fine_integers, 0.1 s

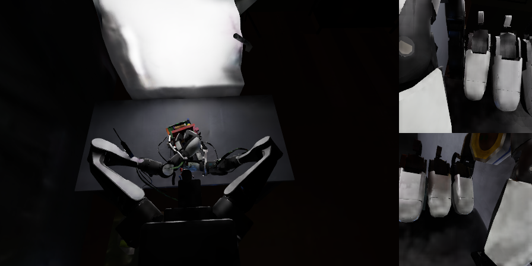R 346 5 42, 70 25 -67, 34 -94 1, 44, tips 38 109 72, 41 39 79, 24 76 9, 40 74 -4, 55 72 -17. L 374 16 202, 68 21 -70, 36 -93 7, 20, tips 32 -94 72, 32 -47 74, 19 -71 12, 33 -72 -1, 47 -71 -13. Camera -169 -33 1194, 48 -3 -88, -4 -100 1
34559,508,4154,-27129,-4790,-12131,4424,3828,10881,7165,4147,3854,7852,2375,7581,868,4001,7444,-397,5484,7250,-1686,37438,1569,20162,-27698,-5499,-11806,2017,3176,-9371,7210,3220,-4689,7378,1877,-7110,1162,3306,-7196,-101,4719,-7111,-1337

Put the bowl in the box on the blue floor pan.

35228,904,4191,-27084,-4864,-11974,0,3828,10885,7165,4143,3775,7867,2383,7583,878,4001,7443,-397,5490,7251,-1677,37433,1572,20150,-27707,-5504,-11783,0,3169,-9407,7222,3220,-4642,7396,1877,-7110,1161,3310,-7196,-95,4718,-7111,-1337
